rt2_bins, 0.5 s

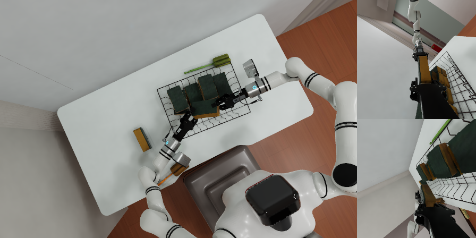R 373 -60 207, 7 95 -30, -50 -23 -84, 25. L 395 27 174, 43 -90 -1, -49 -23 -84, 47. Camera 329 139 1225, 7 -4 -100, -49 -87 0

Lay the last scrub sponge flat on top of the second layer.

0 131 113 130 120 118 90 176 114 158 130 123 135 135 0
